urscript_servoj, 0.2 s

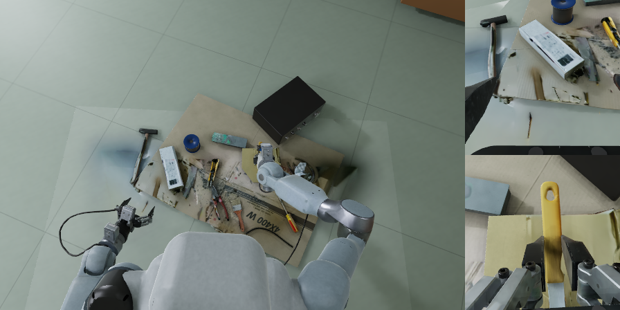R joints -19 59 -55 72 90 -13 38, 580 -146 80, 58 4 -81, 8 -100 0, 17. L joints 118 -60 -48 -113 -24 6 15, 300 334 212, 79 -22 -58, -28 -96 -2, 101. Camera 55 -20 1461, 35 1 -94, 5 -100 1
servoj([-0.3258, 1.0278, -0.9617, 1.2611, 1.5631, -0.2231, 0.6633]) # right
rq_move(213) # right
servoj([2.0642, -1.0388, -0.8313, -1.9781, -0.4187, 0.1019, 0.2679]) # left
rq_move(0) # left

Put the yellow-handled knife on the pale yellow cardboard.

servoj([-0.3376, 0.9610, -0.9639, 1.2781, 1.5395, -0.1887, 0.6039]) # right
rq_move(255) # right
